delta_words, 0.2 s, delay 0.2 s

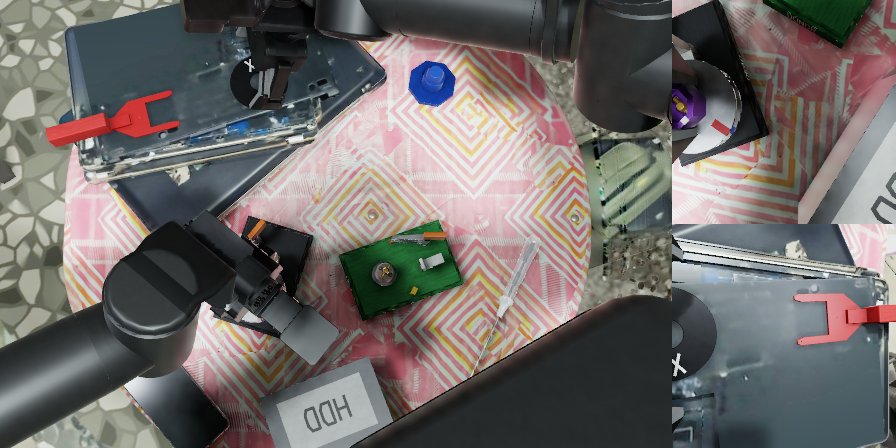R -114 820 384, -43 90 -8, -20 0 98, 98. L -106 838 98, 0 100 0, -63 0 -78, 33. Camera 910, 0 98 21, 100 0 0

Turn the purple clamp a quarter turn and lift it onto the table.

R right 0 tipaway 0 open 1 L up 22 away 1 tipaway 0 close 3
